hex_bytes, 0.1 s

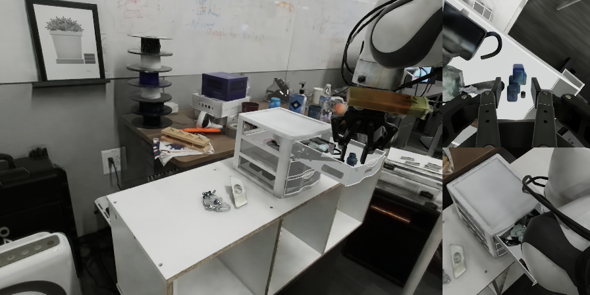R 331 258 578, 0 100 0, 96 0 -29, 41. Camera 393, 3 40 91, 100 -7 0

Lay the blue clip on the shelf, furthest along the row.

8008008008008008008A9
